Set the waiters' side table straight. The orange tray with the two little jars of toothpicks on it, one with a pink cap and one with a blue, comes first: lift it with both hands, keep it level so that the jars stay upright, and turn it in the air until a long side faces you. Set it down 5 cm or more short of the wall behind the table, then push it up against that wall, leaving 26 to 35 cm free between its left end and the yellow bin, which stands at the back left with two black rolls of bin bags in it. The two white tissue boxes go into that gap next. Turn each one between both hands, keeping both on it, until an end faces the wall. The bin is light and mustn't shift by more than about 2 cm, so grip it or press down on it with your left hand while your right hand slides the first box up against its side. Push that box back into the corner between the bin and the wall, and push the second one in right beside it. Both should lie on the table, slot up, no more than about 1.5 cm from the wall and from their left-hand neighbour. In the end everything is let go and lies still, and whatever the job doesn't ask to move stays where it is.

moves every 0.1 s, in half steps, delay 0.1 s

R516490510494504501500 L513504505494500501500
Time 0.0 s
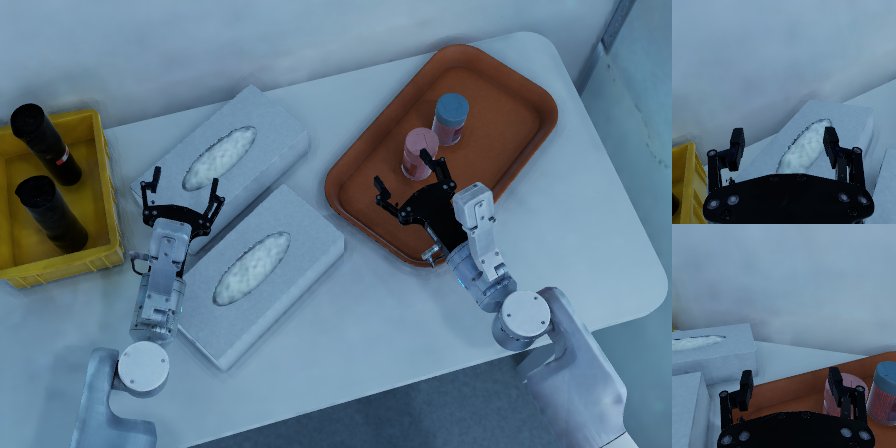C566 R521734373446502584584498554071e593732245 L447729366512497599597522489070e430732221

R532482520487510501500 L525510508487500501500
R550468532485514501495 L542508512485502501495
R557466536484516500495 L548510515481502502495
R554466533487516501500 L544508514484502500500
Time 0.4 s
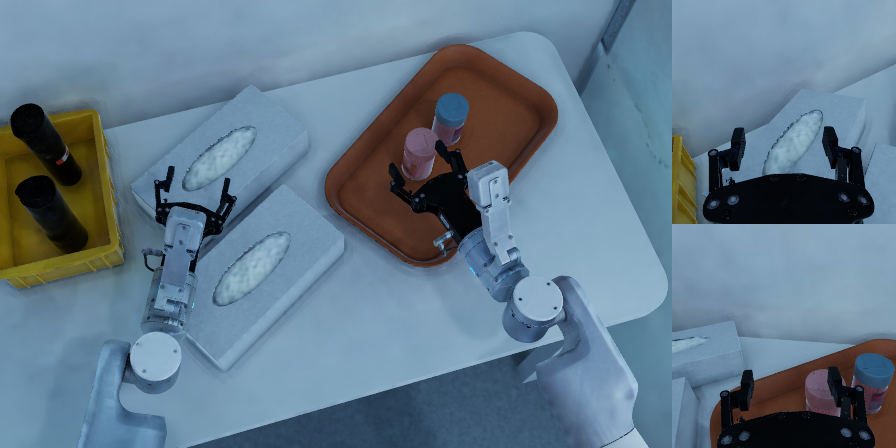C566 R529731378454513588589505546067e593732247 L454733368512510599597522486066e432732224

R554472533485516501495 L546504515484504500495
R559482538481516502500 L549512518479502501500
R551480535485514501500 L546504515485502501500
R551486535485516501500 L546504515485502501500
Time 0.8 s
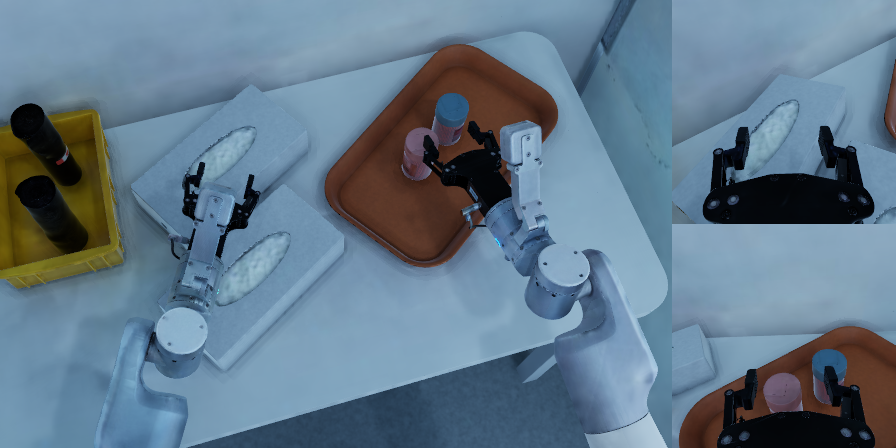C566 R540728385463524590593510535063e591732252 L462735371513523597596520483062e435732230

R557494536483518502500 L545514517479502501500
R549494534485516503500 L543508516483504502500
R549500534485514503493 L543506516483502502493
R555506538481516502493 L548514515479502501493
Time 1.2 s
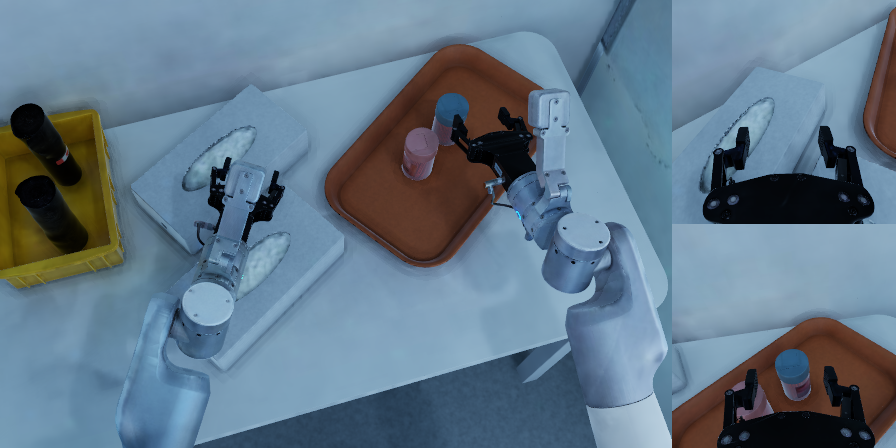C566 R551729391473535590596514523060e588731259 L470739374513537592596519479059e439731238

R554504533484516500495 L546506515484502500500
R549504534485516503495 L541508516484502500500
R555514538481516502500 L545514517481502502500
R549512534483514502500 L544510514483502502500
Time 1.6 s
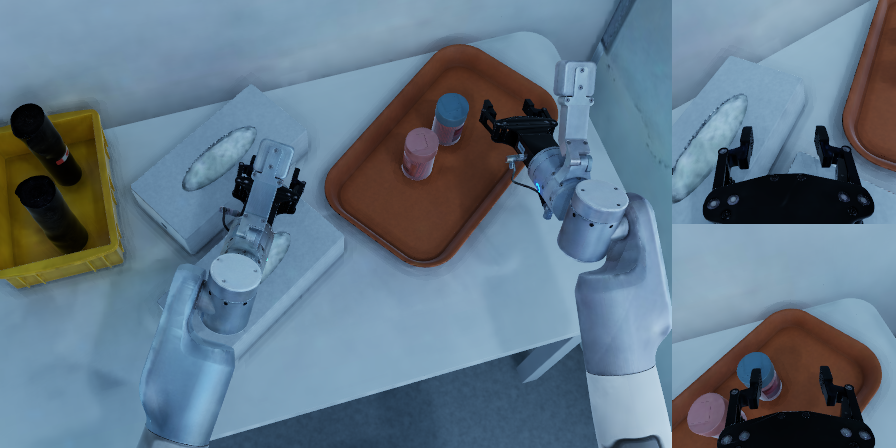C566 R562732398483548586598517510053e585730267 L479742376513549586596517476055e444729247

R548514534485514503500 L542508514484502500494
R551526535483516502500 L543512516481502502494e517474549
R550528532483516502500 L543510516483502502500e515470551
R544528531485514503493e505478538 L538506515485502503495
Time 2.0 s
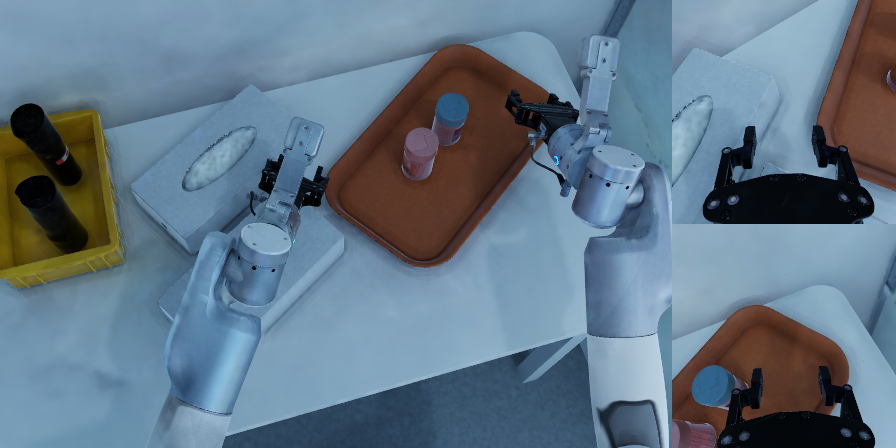C566 R573737404492558581598518497052e583726275 L487745379514560579595514473050e450725255

R537530527487512503493e513478534 L534508512485502503500
R538528521488510499500 L530508511487502501500
R529520517490508500500 L524506510489500502500
R523516514494506501500 L519506507492500500500e497476528
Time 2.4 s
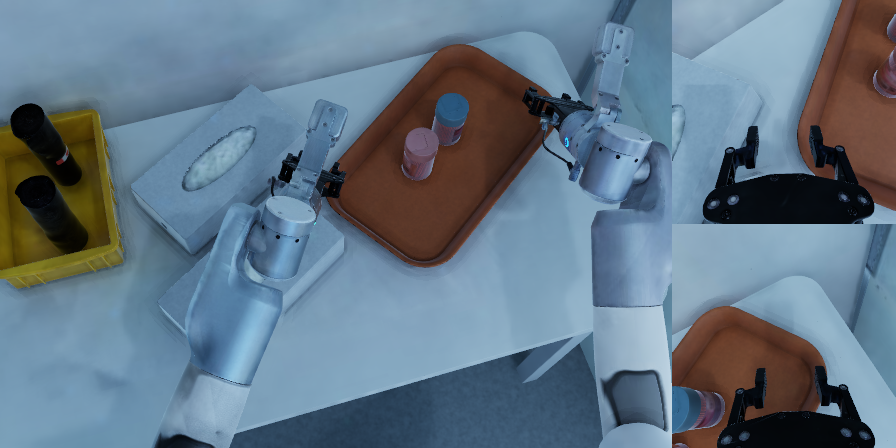C566 R579743408497565576598519488046e584723281 L492747381513568572595513471046e453720262

R520512513496504499500 L517502506494502501500e488476524
R516512510496504499500 L504502507495500505500
R512508509496504499500 L507502504
R513508507496504499500e516488510 L512502503496502499500e494484515
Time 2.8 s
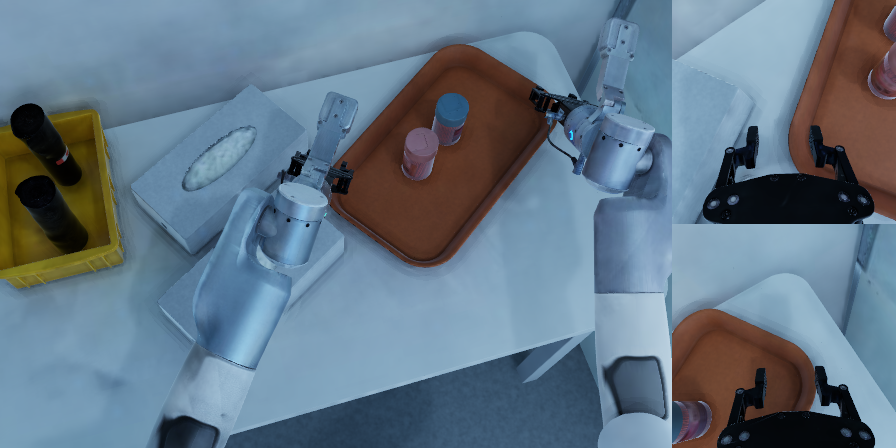C566 R582746410499567574597518485046e584721284 L495747382513571570595512470046e453717266

R511508507e521488509 L509502504e488480518
R517508506497502497500 L503500507497500503500
R511508505496504499500 L505502503
R505502503 L506500501
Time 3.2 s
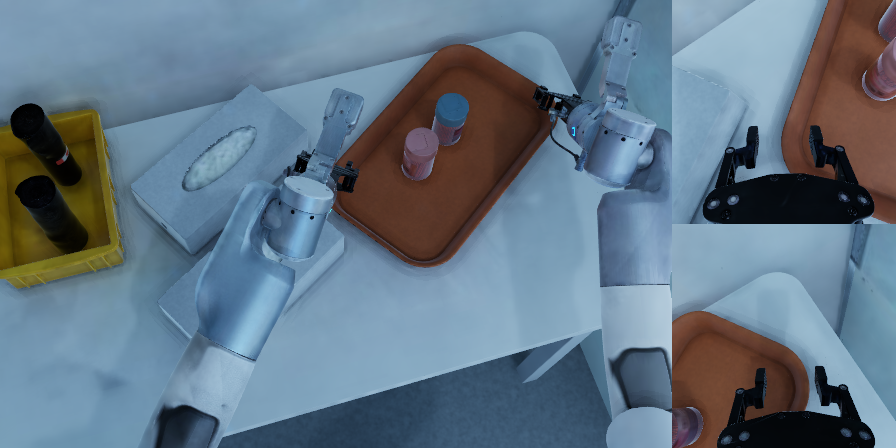C566 R585747411501569573597517482046e586720285 L497748382514572568595511470046e452715268

Re508496502 Le492492506
Le490492506
R504502499 L495498503
R504502499
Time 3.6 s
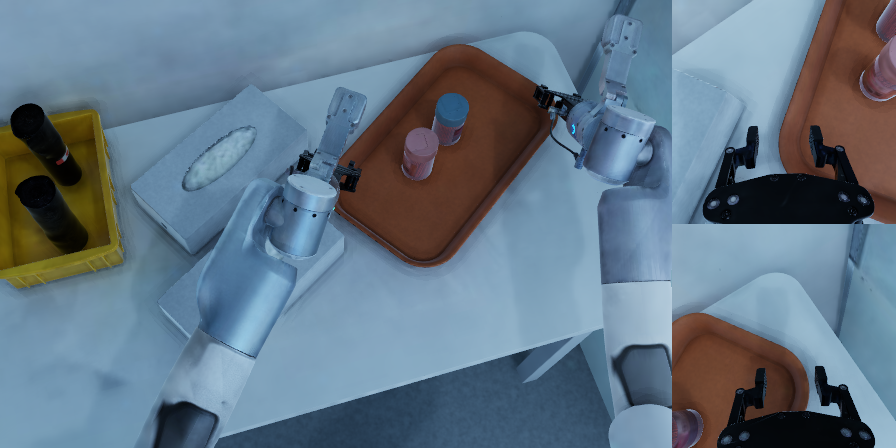C566 R584747411501569573597518482046e586719286 L497748383513572568595511469046e452714269

hold
hold
hold
hold
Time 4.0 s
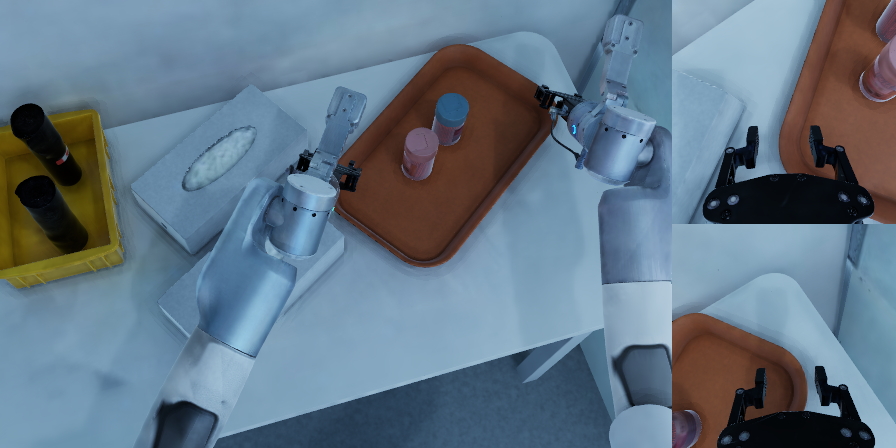C566 R584747411501569573597518482046e587719286 L497748383514572568595511469046e452714269

hold
R500518500 L500518500
R500534502 L500536502
R500558500 L499558498
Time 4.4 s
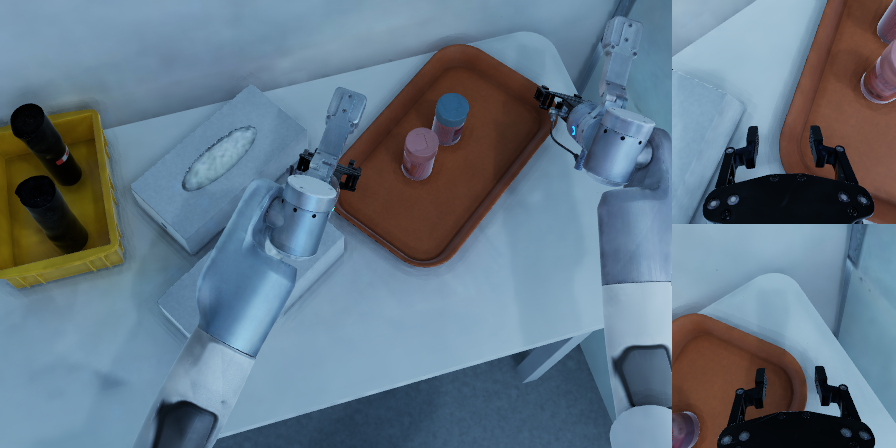C566 R584750412501569573597518482046e587719285 L497750383514572568595511470046e451714269

R500564500 L499568498e488500499
R501546496 L499550496e487494503
R499532498 L492534498
R500530502 L500528502
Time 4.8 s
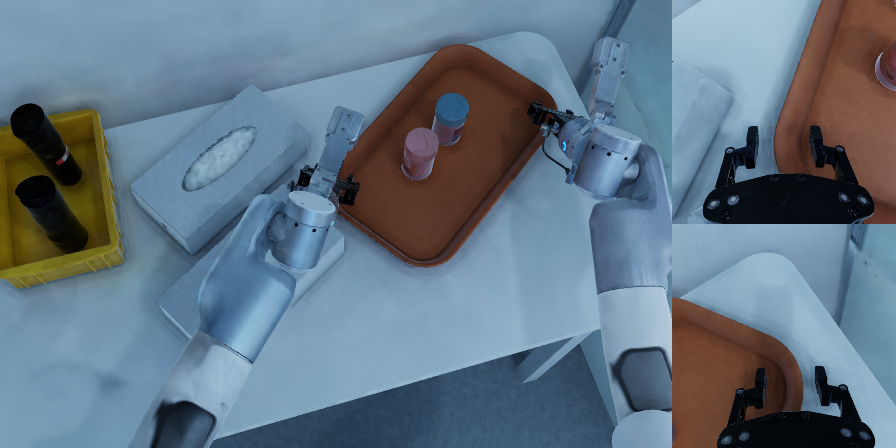C566 R585760412501569573597518482046e587720284 L497760383514572568595511470046e450714268

R499524498500498500460 L500522498498500500460
R499510498500498500460 L503512495498500500460
R502498500500500500467 L507502497500500500467
R501496502500500500485 L503502497500500500480
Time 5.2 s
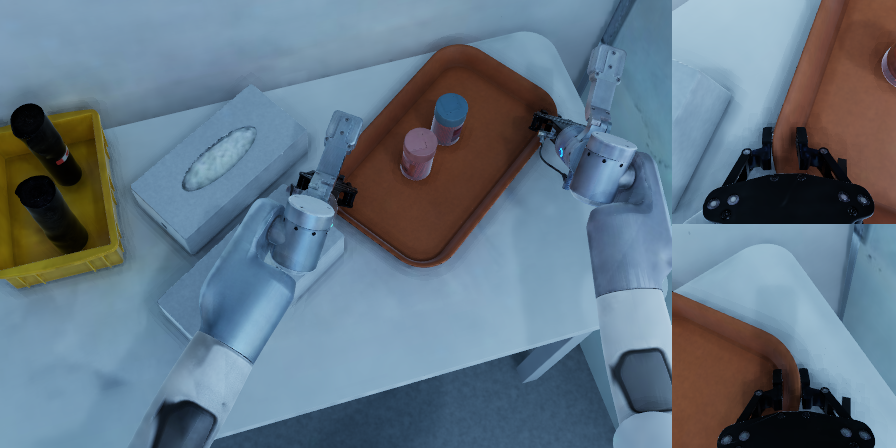C566 R584763412500569573597518483016e588720284 L497762383513572568595511470021e450714268

R501496502500500500485 L503502497498500500480
R500496502500500500485 L502502499498500500480
R500480502 L502484499
R500462502 L502466499
R499448504 L501452502e481482512
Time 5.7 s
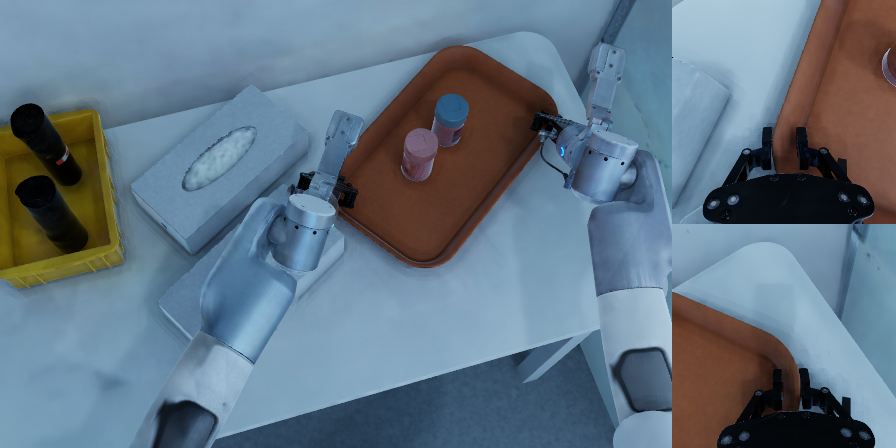C566 R585761411501570571597517482016e588720284 L497761382513573567595510470021e450713269

R498442508 L501448504e478480513
R498464508 L499466506
R499482506e510496502 L499484504
R498494501e510496500
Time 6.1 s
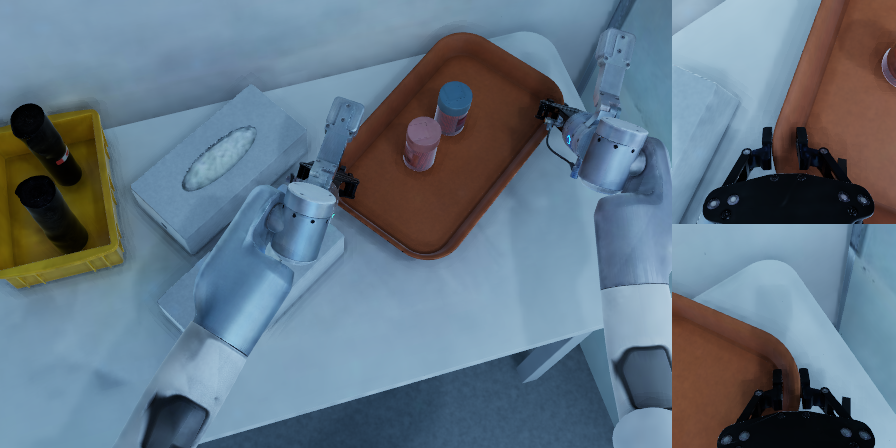C566 R585755411500569572597518482016e588719285 L497754383513573567595510470021e448711270

R500494502
R500494502
R500494502
R500496502
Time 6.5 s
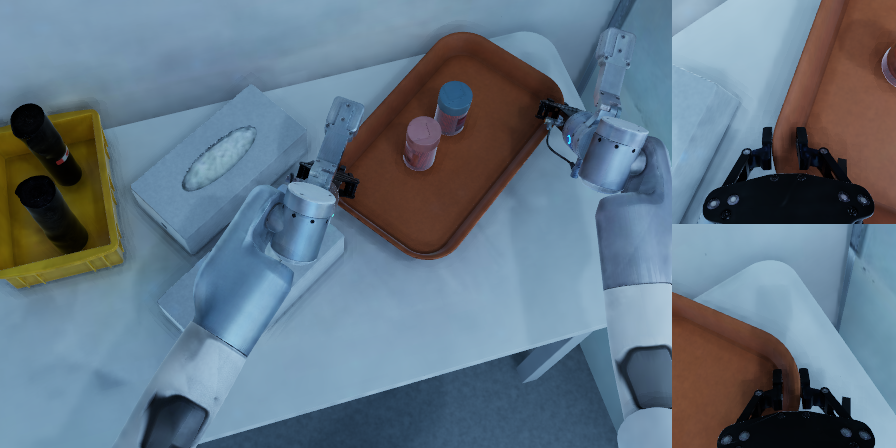C566 R585754411501569572597517482016e589719284 L497754383514573567595510470021e448711270

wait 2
R513498487500506500490 L510500502500506500490
R527498471500510500490 L520502503500512500490
R537500455500516502490 L526502504502516500490
R540504444500518502490 L525502506501518502490
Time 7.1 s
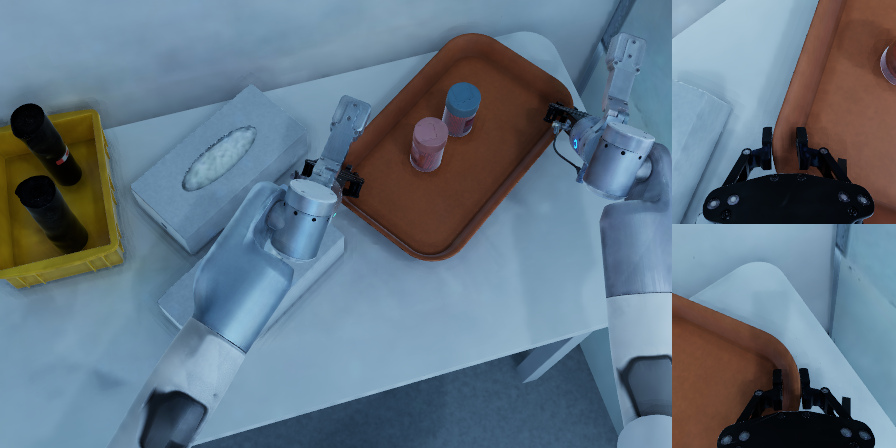C566 R590753407506569572595517476016e589722280 L501754383519572566592510463021e447709272

R533506448500516502490 L521502505500516502490e489468520
R529506445500516500490 L519500507500516502490e487466520
R527504437500520500490e496526448 L517498508501520502490
R522506440500518502490e499522451 L515498506501516502490
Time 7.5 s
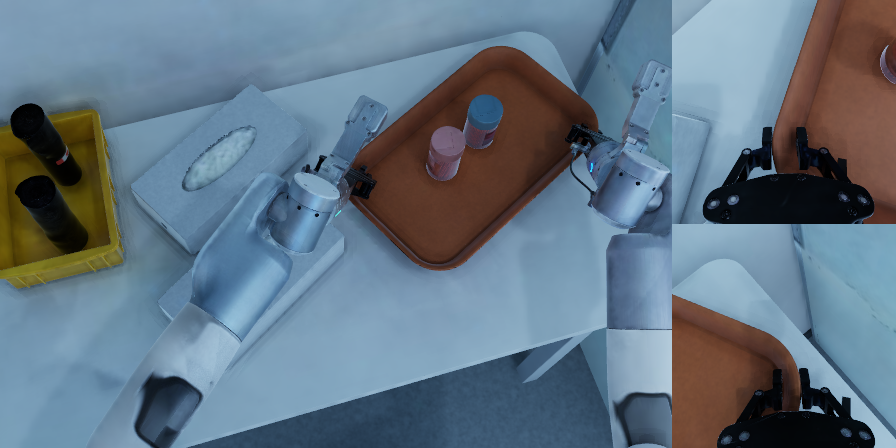C566 R598753395516569571591517463016e587727271 L506754384528573563586510451021e445703275

R519506439500516502490 L514500503502516500490
R516506430500520500490 L516498504502520500490
R511506437500518502490 L509498504500518500490
R503508435500518502490 L505498503500518502490
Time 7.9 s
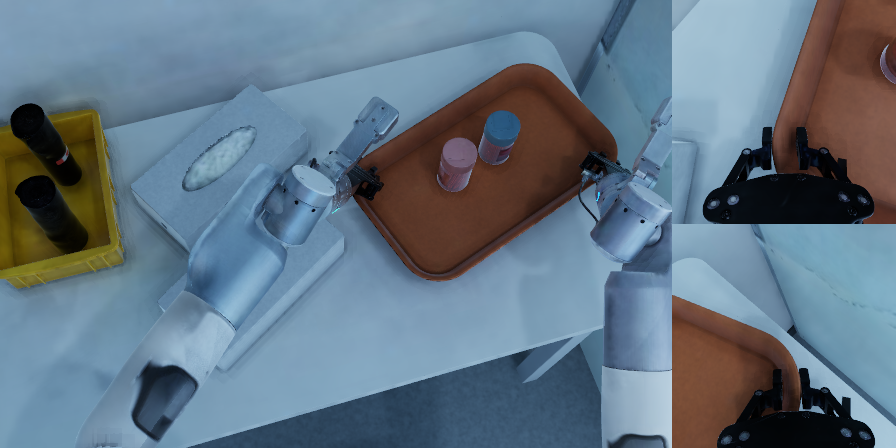C566 R602753383525569568585518451016e583732262 L510754384536573558579510440021e444699277

R500506428500520502490 L507496504502520500490
R497506434498518501490e481512450 L505498503502518500490
R490512436498516501490e483510449 L500504500502516500490
R485518431498516500490 L498508500502518500490
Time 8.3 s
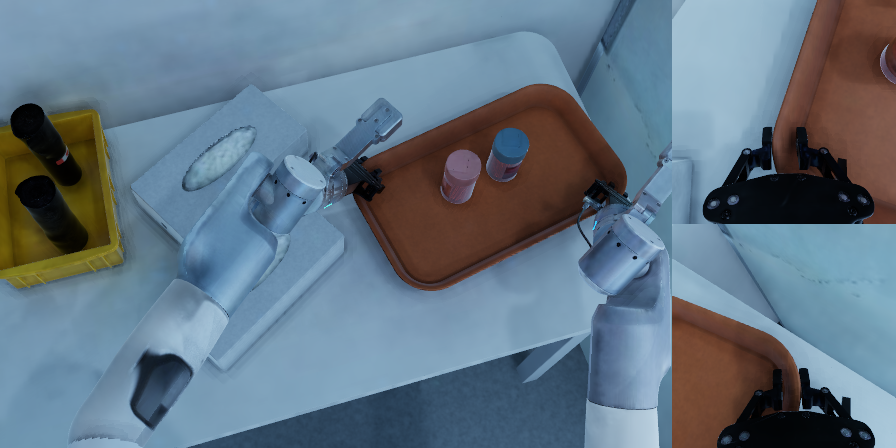C566 R602753370534568564578518440016e578735252 L511755383543573553570510429021e444696279

R484522437498516500490 L496512499502516500490
R479528440498514501490 L494518499502514500490
R476534435498516501490 L495524497502516500490
R479532450498510501490 L494520499500512502490
